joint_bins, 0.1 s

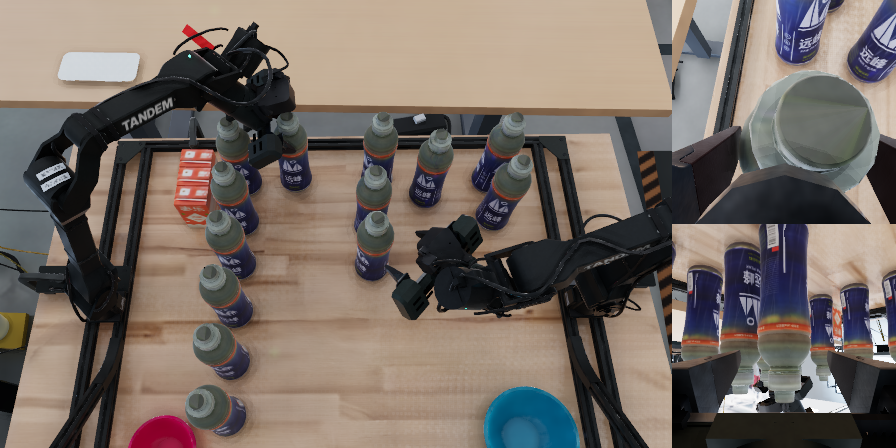R joints 13 77 51 -22 44 38, 40 -105 187, 57 63 -53, -74 67 1, 79. L joints 47 105 93 -49 23 36, 282 101 186, 5 -58 -81, -100 -9 0, 63. Camera -293 4 1018, 42 1 -91, -1 -100 -1

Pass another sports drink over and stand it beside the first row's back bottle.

125 131 128 133 126 125 255 128 128 125 130 129 128 73
